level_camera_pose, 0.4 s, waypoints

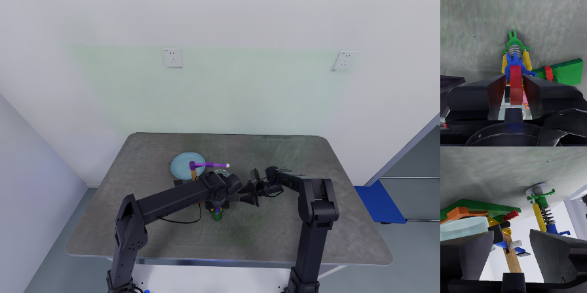R 94 767 431, -90 44 -4, -10 -30 -95, 43. L -10 723 368, -1 96 29, -100 0 -2, 21. Camera 849, 0 71 70, 100 0 0
R524692358410544496490470405043 L497681342499596529400500498021

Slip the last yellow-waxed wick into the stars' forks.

R536693364425565510451455425043 L497681342499596529400500498022
